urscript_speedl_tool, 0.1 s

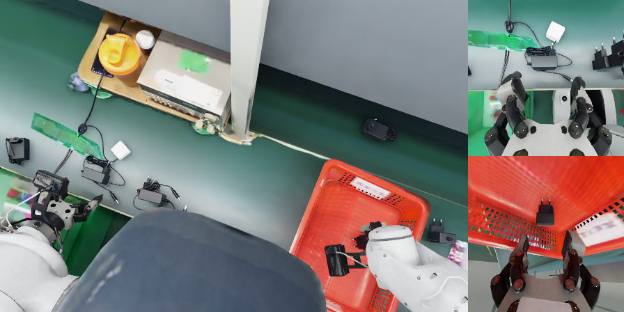R 345 900 -50, 23 97 4, -16 0 99, 67. L -389 931 79, 28 69 67, 94 -5 -34, 86. Camera 1002, 0 98 18, 100 0 0

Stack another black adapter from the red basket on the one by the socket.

speedl(in_tool([-0.008, 0.004, 0.096, 0.00, -0.01, 0.15]), a=5) # right
rq_move(110) # right
speedl(in_tool([0.000, 0.000, 0.000, 0.00, 0.00, 0.00]), a=5) # left
rq_move(73) # left
